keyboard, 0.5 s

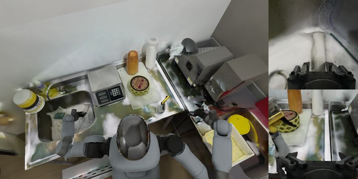R 428 1056 430, -37 57 73, 90 4 43, 102. L -589 1510 544, 13 82 55, 97 0 -22, 42. Camera 1523, -1 87 49, 100 1 0

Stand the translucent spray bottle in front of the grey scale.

L> f1 s1 z20
